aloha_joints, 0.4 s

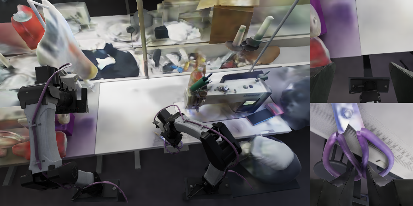R joints 36 101 60 -48 -1 -7, 213 -127 18, 0 3 -100, 68 -73 -3, 18. L joints 12 86 110 -86 6 9, 280 326 306, 48 0 -88, 2 -100 1, 87. Camera -89 -13 901, 56 -1 -83, -2 -100 -1
[0.207, 1.499, 1.927, -1.505, 0.103, 0.160, 1.00, 0.624, 1.757, 1.043, -0.840, -0.026, -0.128, 0.21]

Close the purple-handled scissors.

[0.207, 1.499, 1.927, -1.505, 0.103, 0.160, 1.00, 0.688, 1.861, 1.299, -0.924, -0.034, -0.364, 0.00]
